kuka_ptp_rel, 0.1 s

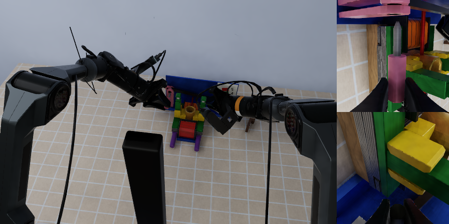R joints 11 128 -75 -77 -35 -61, 496 -75 64, 53 65 -54, 1 63 77, 13. L joints -9 127 -92 -58 54 22, 452 56 84, 14 -70 -70, -4 -71 70, 13. Camera -191 -49 766, 67 10 -74, 15 -99 0

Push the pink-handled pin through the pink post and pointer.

R: PTP_REL {A1 0.05, A2 -0.02, A3 -0.01, A4 0.02, A5 0.04, A6 -0.04}
R: GRIP(0.0)
L: GRIP(0.0)
